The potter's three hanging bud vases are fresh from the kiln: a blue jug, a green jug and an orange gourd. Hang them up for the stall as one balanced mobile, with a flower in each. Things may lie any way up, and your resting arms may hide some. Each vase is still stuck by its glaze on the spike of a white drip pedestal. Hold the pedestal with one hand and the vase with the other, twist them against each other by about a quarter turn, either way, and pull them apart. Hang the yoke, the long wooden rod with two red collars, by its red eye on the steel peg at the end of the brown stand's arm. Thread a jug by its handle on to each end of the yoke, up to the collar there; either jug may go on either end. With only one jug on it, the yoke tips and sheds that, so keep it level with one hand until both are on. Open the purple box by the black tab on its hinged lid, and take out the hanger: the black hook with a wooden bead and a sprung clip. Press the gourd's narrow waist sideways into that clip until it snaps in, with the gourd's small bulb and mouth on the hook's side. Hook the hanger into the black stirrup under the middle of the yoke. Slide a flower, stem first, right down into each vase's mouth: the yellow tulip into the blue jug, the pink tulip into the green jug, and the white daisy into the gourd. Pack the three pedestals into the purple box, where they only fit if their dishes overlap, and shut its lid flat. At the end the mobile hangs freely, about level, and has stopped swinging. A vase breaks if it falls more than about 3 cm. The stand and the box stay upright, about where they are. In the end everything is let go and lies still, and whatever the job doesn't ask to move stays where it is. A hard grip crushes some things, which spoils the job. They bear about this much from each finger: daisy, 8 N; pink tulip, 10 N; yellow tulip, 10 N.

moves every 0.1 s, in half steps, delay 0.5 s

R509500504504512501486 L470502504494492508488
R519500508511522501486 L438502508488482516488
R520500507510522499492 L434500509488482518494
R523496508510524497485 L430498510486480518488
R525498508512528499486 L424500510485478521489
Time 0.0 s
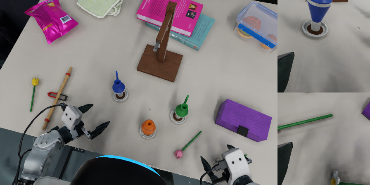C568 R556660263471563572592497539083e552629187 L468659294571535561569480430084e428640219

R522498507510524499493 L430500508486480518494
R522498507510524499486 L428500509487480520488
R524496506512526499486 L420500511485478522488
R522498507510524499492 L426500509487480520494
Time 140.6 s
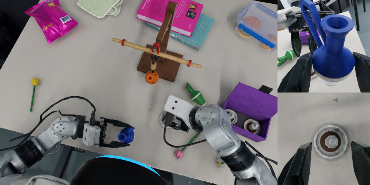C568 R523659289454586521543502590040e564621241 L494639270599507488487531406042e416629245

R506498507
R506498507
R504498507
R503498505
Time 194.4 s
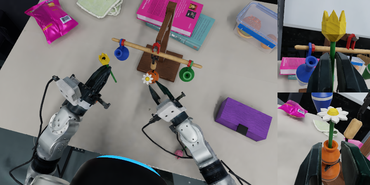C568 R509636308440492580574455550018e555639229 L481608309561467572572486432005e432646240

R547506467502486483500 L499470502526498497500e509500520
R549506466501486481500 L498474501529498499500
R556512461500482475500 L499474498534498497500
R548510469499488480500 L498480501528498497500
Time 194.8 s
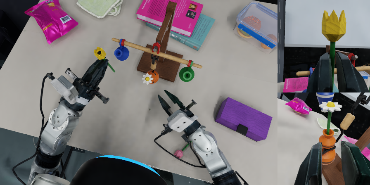C568 R515636301435495576567450554018e560635222 L480600309559454566573496432005e434647243

R546510469501486479500 L500490500527498499500
R554516461499482473500 L502492501529498499500
R564524454497480466500 L504506507527498499500
R562524453497480466500 L505522513520498499500
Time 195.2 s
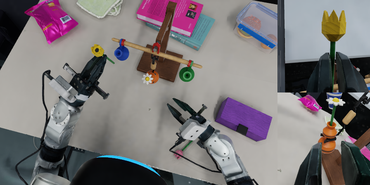C568 R522638294427504568553441561018e565630219 L480594309558442557574507433005e436648247

R555524457497482464500 L504522509510500499500
R551524460499482463500 L503510505
R544526462496482462500 L504500499
R538530463496482460500 L504498499
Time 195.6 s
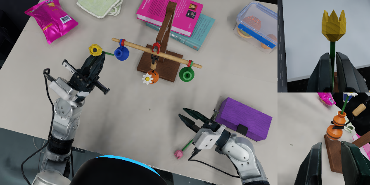C568 R530641287421517559535434567018e568625217 L479592309556432547575517436005e440649250

R532530465493484458500 L504496499
R526528466493484458500 L504496499
R519526470493486458500 L504498499
R515528471491486459500e503482487
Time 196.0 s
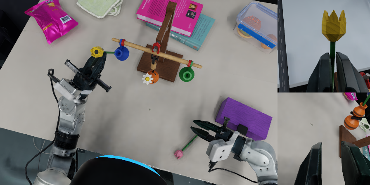C568 R538645279419536547510430571018e570620217 L479595310555429543575521437005e444649251

R510526475491488459500e503482487
R507524480491488457500
R503522481490488455500
R500520484491490457500
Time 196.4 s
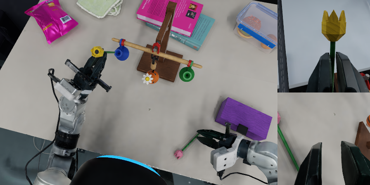C568 R541651272426557535484434573018e571616216 L480595310556429543575521437005e444649251

R501512489494496470500
R502508491493498475500
R502508493493498473500
R502508491490498471500
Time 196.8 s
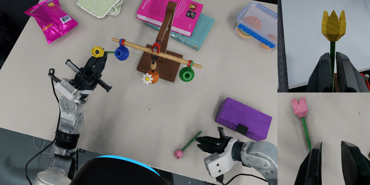C568 R541655267439575525461444573018e571613214 L480595310556429542575521437005e444649252

R499510490490498471500
R499508488490498470500
R499508490490498470500
R502508493493500481500
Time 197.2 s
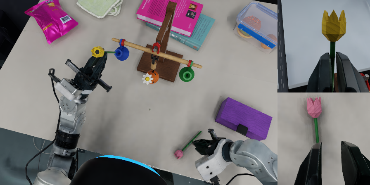C568 R540657265453586519447456572018e572609214 L480595310556429542575521437005e444649252

R507508494494502493500
R509506496
R508504498
R508504498
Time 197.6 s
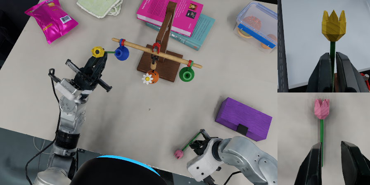C568 R538658264468594513437469571018e572609216 L480595310556429542575521437005e444649252

R508504498
R504502499
hold
hold
